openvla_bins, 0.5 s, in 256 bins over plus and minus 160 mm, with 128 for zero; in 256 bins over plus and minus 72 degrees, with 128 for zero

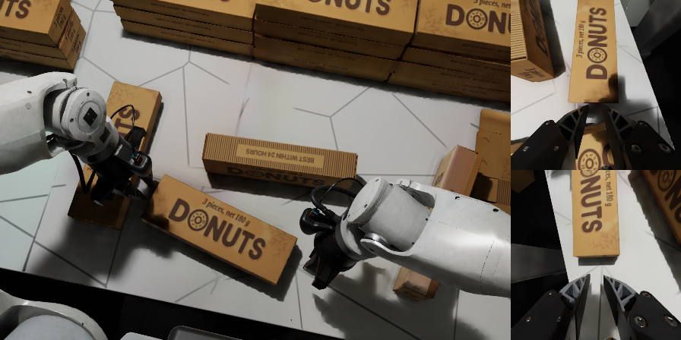R 103 163 978, -36 39 85, 44 -74 52, 21. L -204 33 1017, 30 50 81, -42 83 -36, 21. Camera 1073, 0 -26 -96

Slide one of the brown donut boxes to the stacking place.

118 125 132 130 129 128 62 117 127 133 134 121 132 64
